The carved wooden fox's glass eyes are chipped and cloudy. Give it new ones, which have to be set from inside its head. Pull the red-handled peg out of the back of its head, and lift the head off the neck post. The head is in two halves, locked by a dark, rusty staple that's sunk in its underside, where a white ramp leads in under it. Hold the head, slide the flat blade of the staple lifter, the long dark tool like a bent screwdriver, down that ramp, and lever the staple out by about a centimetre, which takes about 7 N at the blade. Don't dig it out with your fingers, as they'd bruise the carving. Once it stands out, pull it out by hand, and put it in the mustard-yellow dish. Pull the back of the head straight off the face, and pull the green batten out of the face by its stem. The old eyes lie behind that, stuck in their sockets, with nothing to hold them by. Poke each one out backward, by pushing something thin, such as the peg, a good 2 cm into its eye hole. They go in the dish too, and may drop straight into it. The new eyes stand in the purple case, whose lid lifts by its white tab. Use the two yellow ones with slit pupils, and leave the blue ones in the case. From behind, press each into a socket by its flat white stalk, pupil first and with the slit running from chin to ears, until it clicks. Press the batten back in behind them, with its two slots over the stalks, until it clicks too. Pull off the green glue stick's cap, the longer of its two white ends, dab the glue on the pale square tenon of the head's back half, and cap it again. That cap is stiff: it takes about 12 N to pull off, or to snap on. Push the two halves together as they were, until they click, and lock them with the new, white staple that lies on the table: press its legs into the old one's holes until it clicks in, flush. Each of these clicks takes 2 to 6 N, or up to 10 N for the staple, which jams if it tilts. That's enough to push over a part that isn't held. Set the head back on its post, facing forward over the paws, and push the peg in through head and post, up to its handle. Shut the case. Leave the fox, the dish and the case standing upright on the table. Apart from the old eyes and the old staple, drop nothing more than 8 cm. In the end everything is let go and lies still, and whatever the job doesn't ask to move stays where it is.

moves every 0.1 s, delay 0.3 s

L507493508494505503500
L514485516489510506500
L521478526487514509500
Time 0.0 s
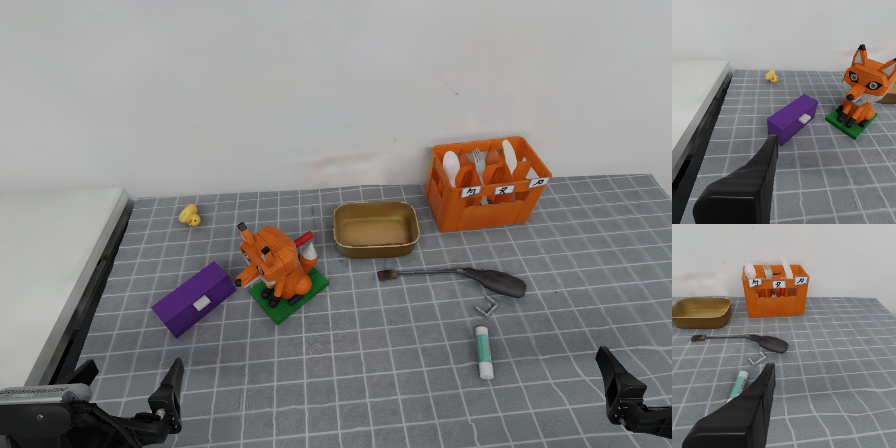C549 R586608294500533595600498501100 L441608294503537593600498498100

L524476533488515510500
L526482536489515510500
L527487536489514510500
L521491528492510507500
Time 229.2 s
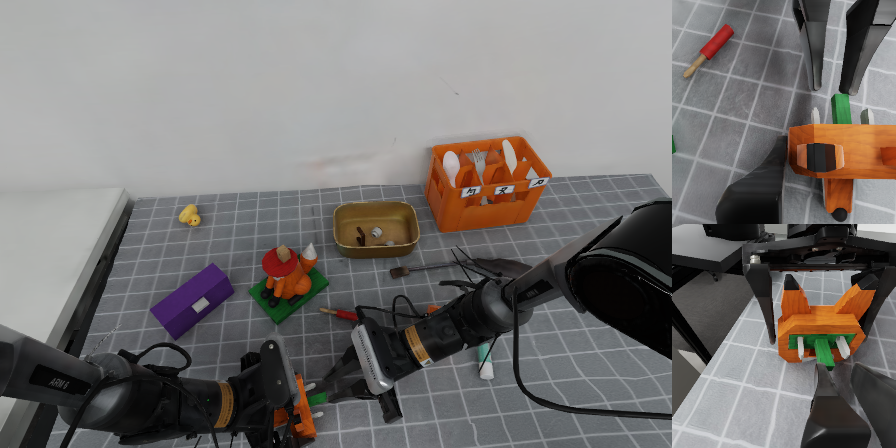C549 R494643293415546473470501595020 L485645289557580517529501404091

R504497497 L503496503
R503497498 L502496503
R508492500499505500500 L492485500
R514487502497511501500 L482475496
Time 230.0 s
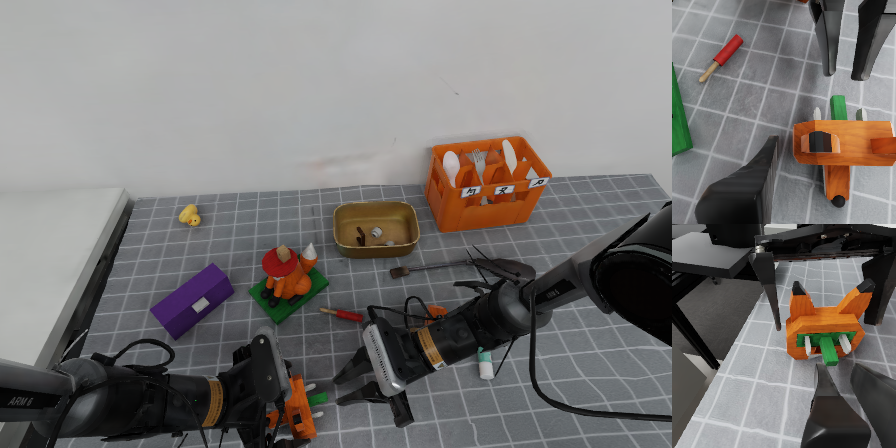C549 R498639292414545476475503597020 L482640290559579519528502404099

R499497506497524498506 L496502498
R502502507498525495507 L497502499
R504505508497525493505 L497502499
R507507507497525492507 L497501499
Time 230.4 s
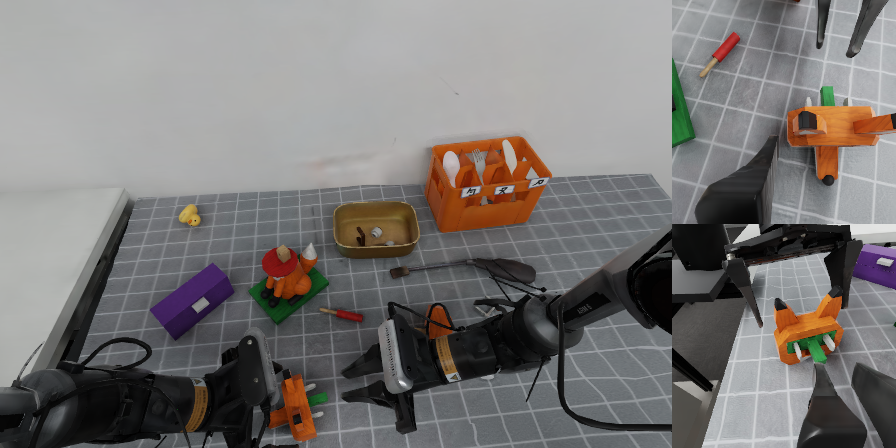C549 R499636293410543493497509600024 L480638288558579517527501404099

R509508506496524492505 L498501499
R512509503496524492506 L499501499
R514509501495524491505
R519510498495524491507
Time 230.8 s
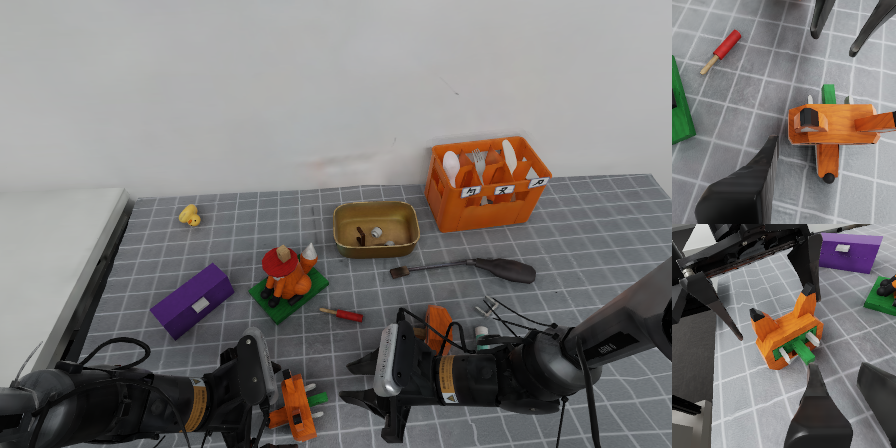C549 R500636294414549516525513596033 L480638288558580517528501404099

R524510495495524491505
R532510492495524491506
R537510491496523490500
R543510492496523490506
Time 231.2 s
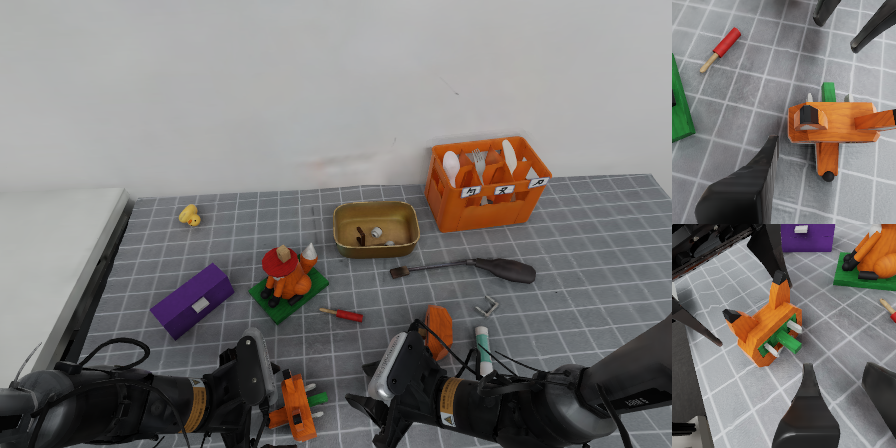C549 R504638294425556535550515585041 L479638288557580517528501404099

R546510493497523490505
R533508496498516493500
R534507499499516493500
R537506500500518493500
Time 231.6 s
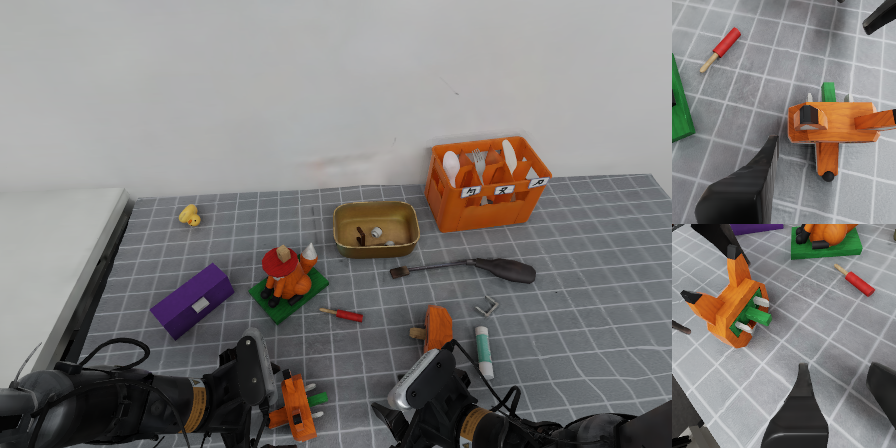C549 R515640291442564550572512568049 L479638288557580517528501404099

R529505500500514495500
R532504504502516495500
R533502507503518496500
R537500511505522496500
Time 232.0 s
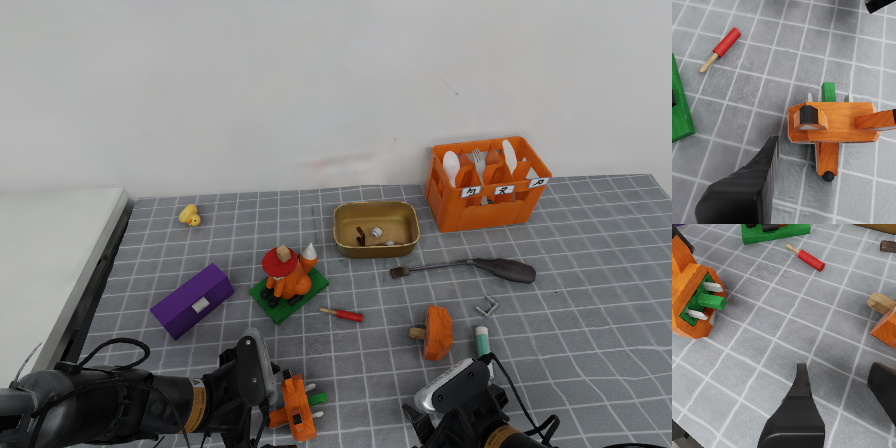C549 R527642291457568559585508552050 L479638288557580517528501404099

R539501514506524495500
R538500515508523496500
R535500515508522496500
R523500511506516498500
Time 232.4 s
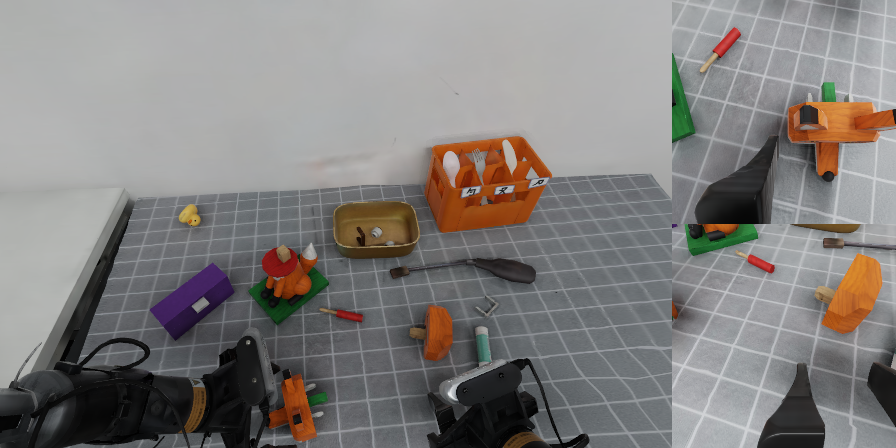C549 R536642294472566570594505533050 L479638288557580517528501404099

R520500510506514498500
R517500510507514499500
R515500510507513500500
R510500507505510500500
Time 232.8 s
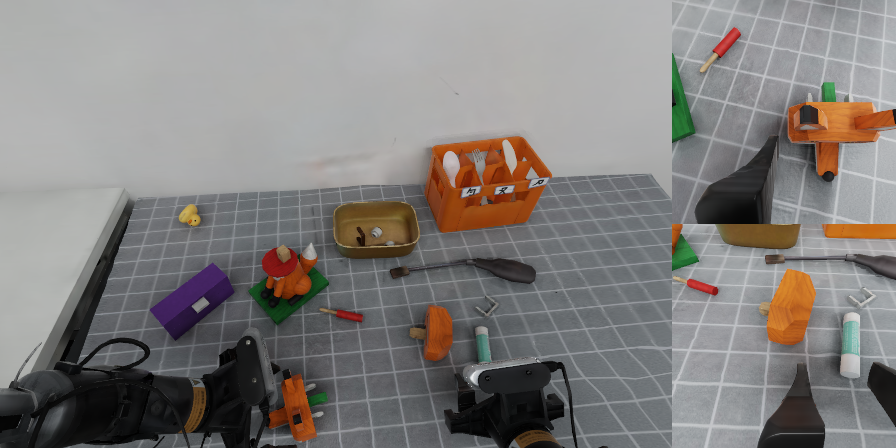C549 R546641299491560579599500512050 L479638288557580517528501404099

R508503505504508500500
R507505505504508499500
R508507506505508499500
R507506506505507500500
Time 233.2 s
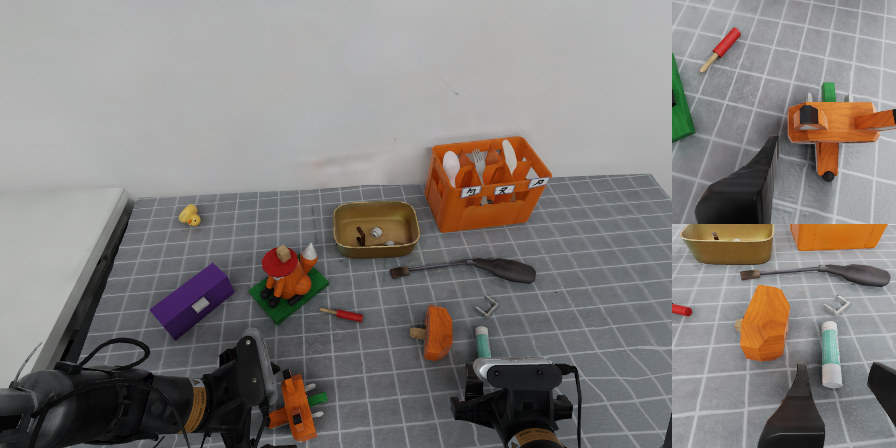C549 R551640302500555584600499500050 L479638288557580517528501404099

R507506505504507500500
R507506505504507500500
R506506504503506500500
R504504503502504499500
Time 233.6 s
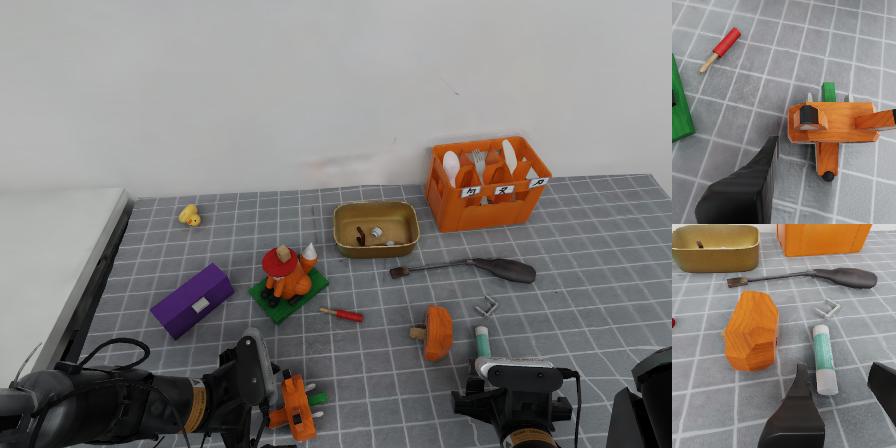C549 R553642304506550586600499493050 L479638288557580517528501404099

R503503501501503499500
R502502500
R502503500
R502503500
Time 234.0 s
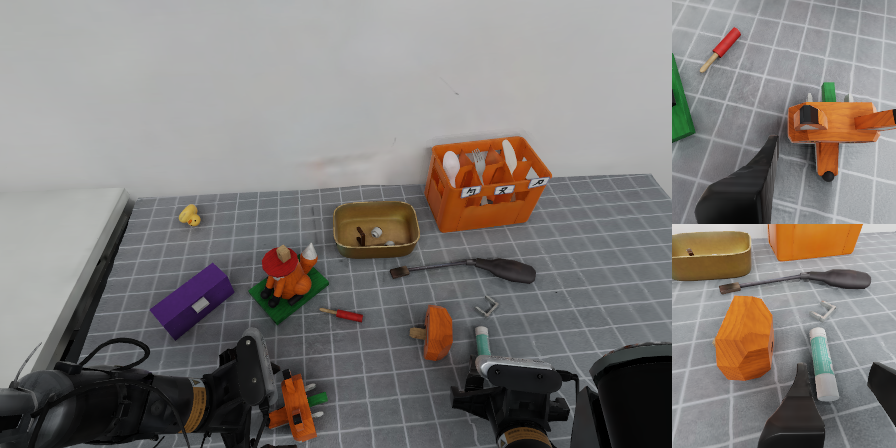C549 R553643305509548587599501489050 L479638288557580517528501404099

R501502500
hold
hold
hold
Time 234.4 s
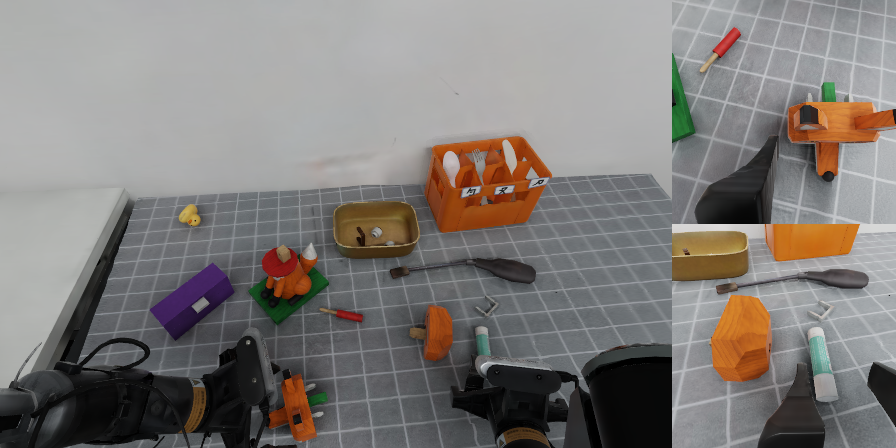C549 R554643306511548587599500488050 L479638288557580517528501404099

hold
R500505500500499500490
R499509500500500500490
R498511500500500501495
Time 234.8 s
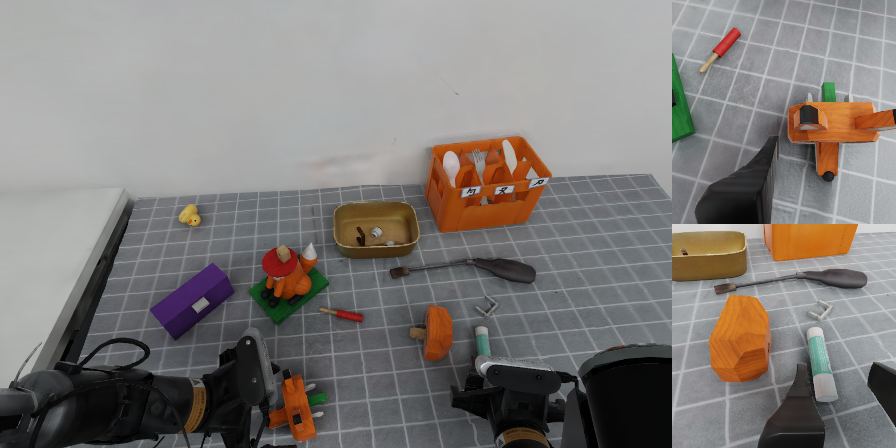C549 R554643306511548587599500487050 L479638288557580517528501404099

R497511500
R497510500
R496509500
R496509500
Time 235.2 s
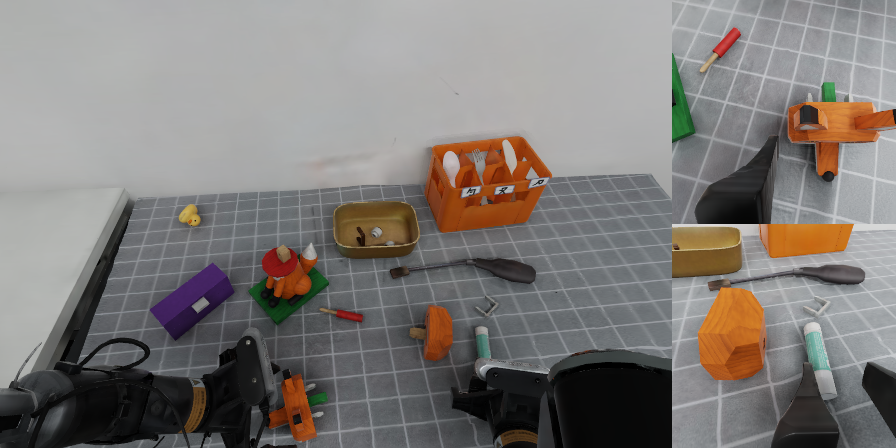C549 R555646306513547587599499486041 L479638288557580517528501404099

R496508500
R497505500
R497502500
R497501500
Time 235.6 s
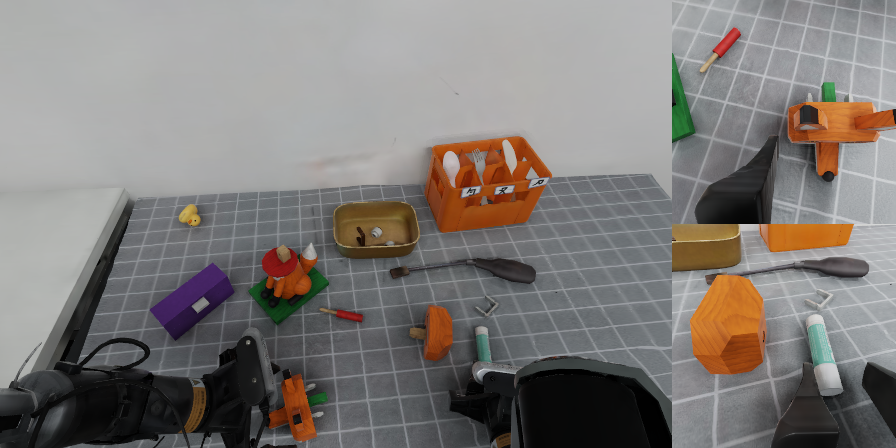C549 R555649306513547587599499486041 L479638288557580517528501404099

R498501500
R498501500500498500460
R498501500500499500460
R499500500500499500476
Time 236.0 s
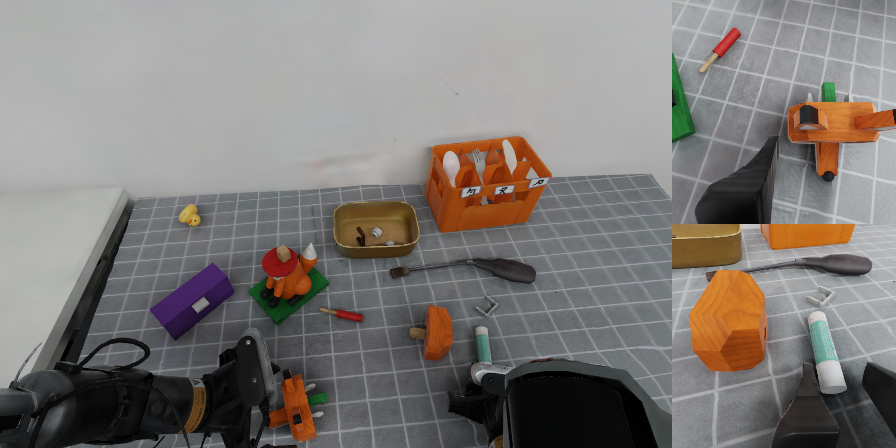C549 R554650306513547587599500486041 L479638288557580517528501404099

R500500500499499500483
R499500500499500500483
R500500500500500500483
hold
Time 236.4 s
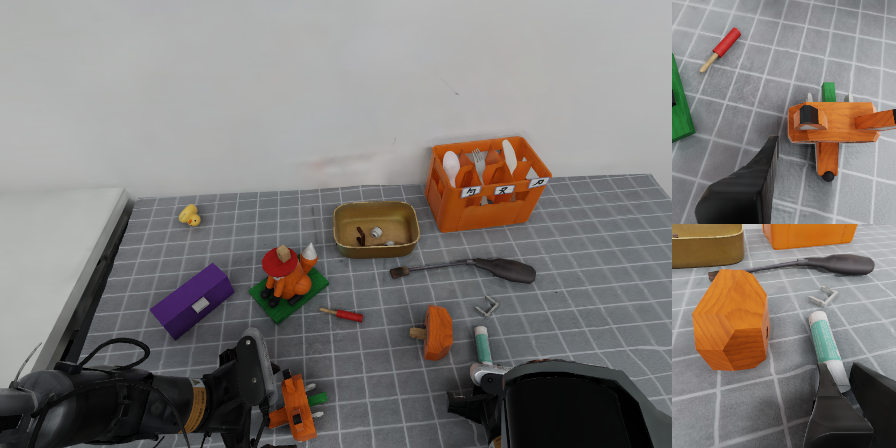C549 R554650306512547588599500487019 L479638288557580517528501404099

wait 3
R501490499
R500480498
R498468497498495498490 L489494506505497503500
R499461495498492496490 L478487512510493505500
R501470495498492496490 L478488511509493505500
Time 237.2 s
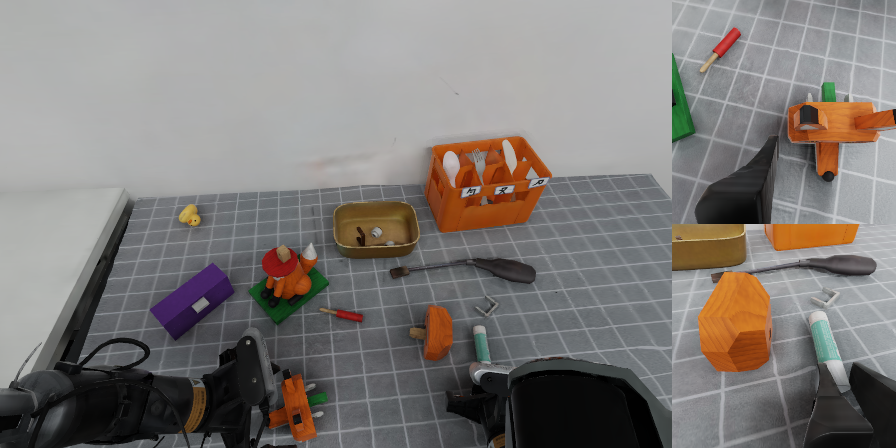C549 R553648306510547588599501487019 L479638288557580517528501404099

R499476494498489495490 L479492512511497509500
R495479493497486495490 L479495514514500512500
R491479492498482494490 L478496517517502516500
R489481491498480493490 L479496518518504518500
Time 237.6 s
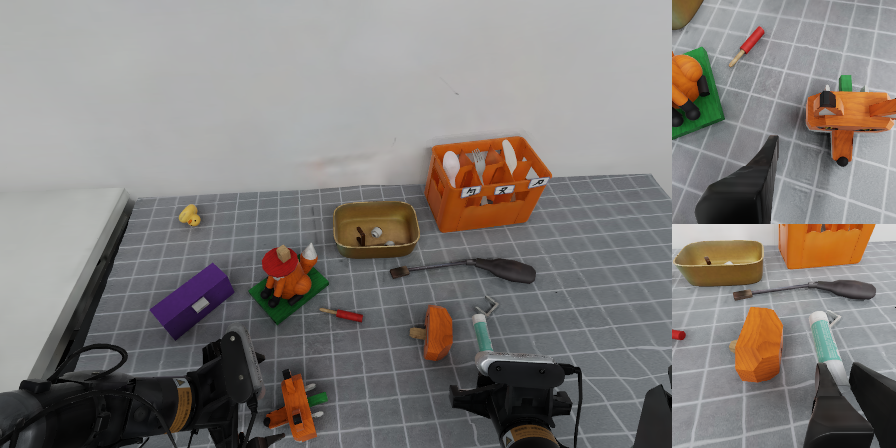C549 R551637305504548588600500496018 L474635291553580528533511406099

R484484490499477493490 L483491520518504517500
R480485488499476492490 L486486520518504516500
R476486487499475492490 L493478521517504512487
R474487487500474491490 L499472522517503509487
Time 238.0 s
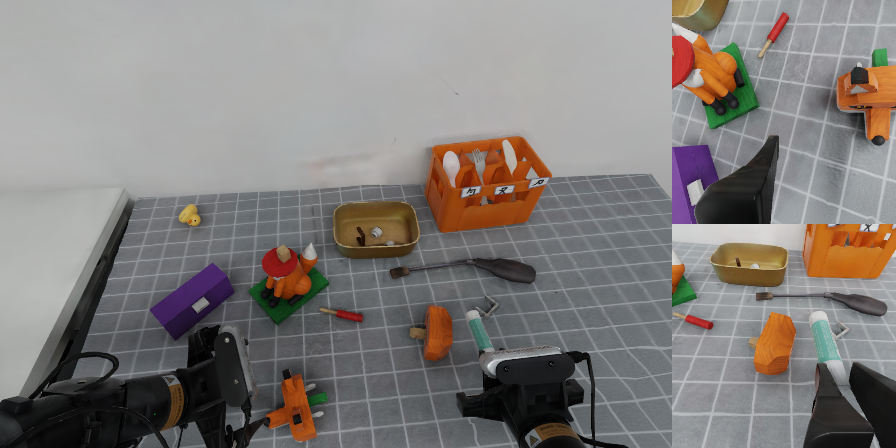C549 R548629302488551585599495516018 L466634298538582543526535410099

R470487488502474491490 L508466521516502503484
R467487488503474491490 L514462518515502500490
R465485490505475492490 L520464510512504498486
R463483491507476493490 L523466504510505497490
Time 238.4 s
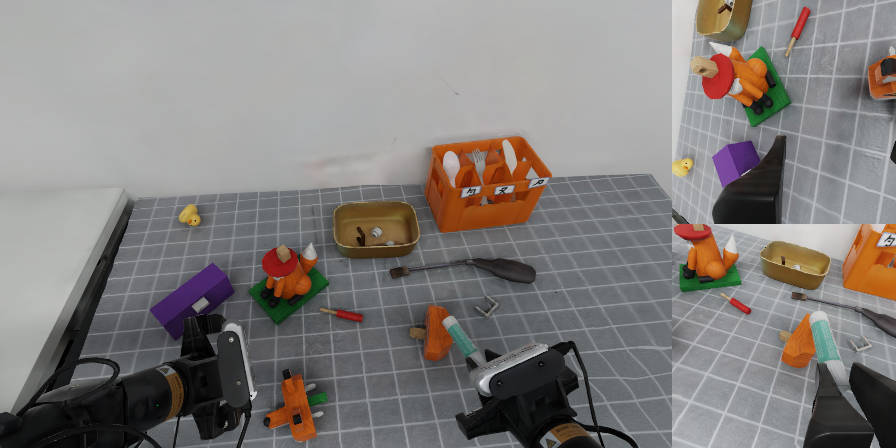C549 R542626298472553580591488539018 L465629303531578554518551416084

R465484493509478494490 L523473497508507498487
R467485494509479495490 L522477493505507498490
R468485494509480495490 L521480490503508498487
R468486494509480495490 L520482488501508499491
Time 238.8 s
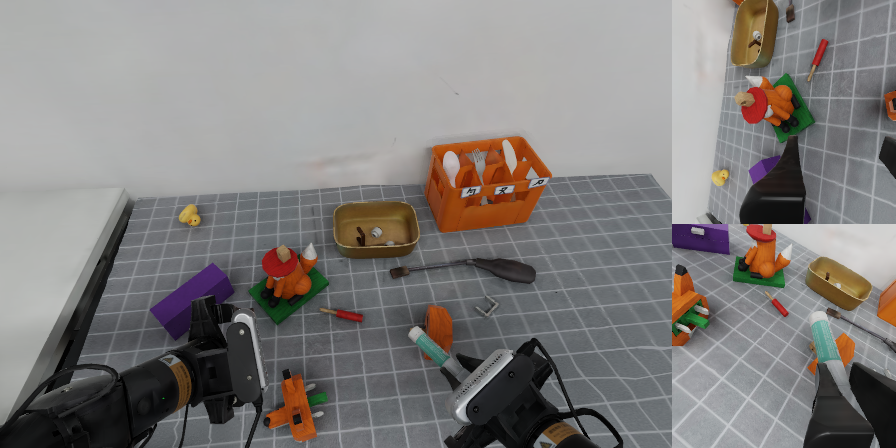C549 R531622295455552572573476564018 L472619305535570562512562423063

R468485493509480495490 L519482486499510500488
R468485493509480494490 L518481485498510500491
R469484492508480494490 L519480484497511500494
R469482492508481493490 L519478483496511499500
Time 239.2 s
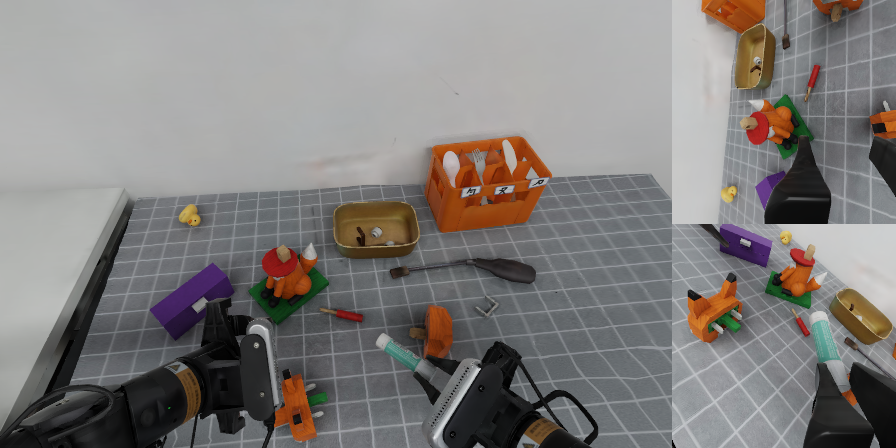C549 R523619293444550566558466574018 L477616301540569560507563423048

R470480492508481493490 L520476482496512499500
R471479493508480493490 L521474481496513498500
R475481496506484495490 L518479485497511497500
R479485498505488497490 L514484490498509497500
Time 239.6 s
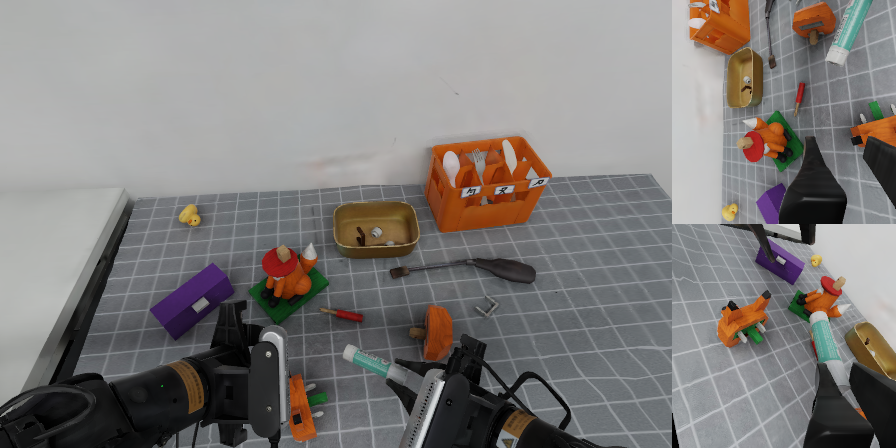C549 R514615290435550557538456582018 L482611296545573552497560420040

R483488499504492498490 L511488495499506498500
R487490500503495499490 L509490498500504498500
R488492500503496499490 L508491499500503498500
R489493501502496499490 L507492499500503498500
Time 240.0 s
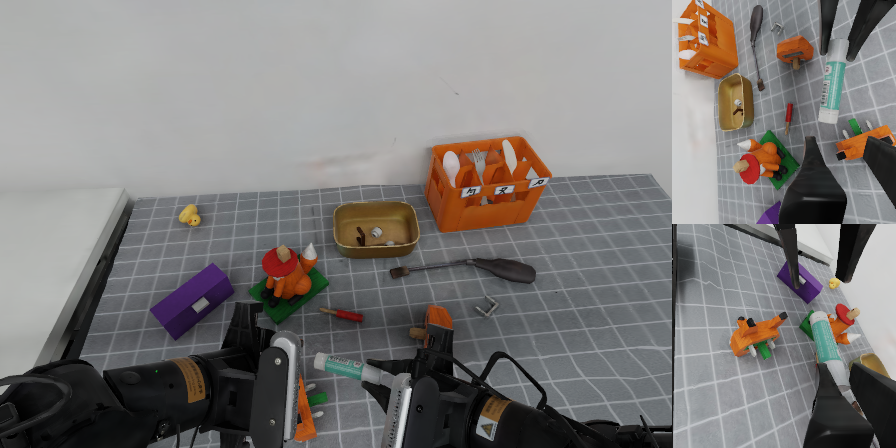C549 R507611289429551548521450584018 L487606290552574542488556418040

R489494501501496499490 L507492499500503498500
R489495501501496499490 L507492500500503498500
R492496500501497499490 L505493501
R494497500 L503494502
